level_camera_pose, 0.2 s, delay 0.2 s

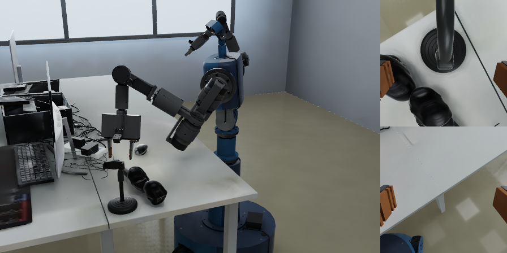R -12 438 2534, -69 70 15, 24 3 97, 68. L -255 606 1351, -4 97 -25, -99 0 15, 68. Base. Head 24 41. Camera 818, 0 34 94, 100 0 0
R497610883431570515524503597068 L436651588496597475401500515068 B500500500 E500500

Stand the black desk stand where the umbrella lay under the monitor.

L436657586496597475401500516068 E499500
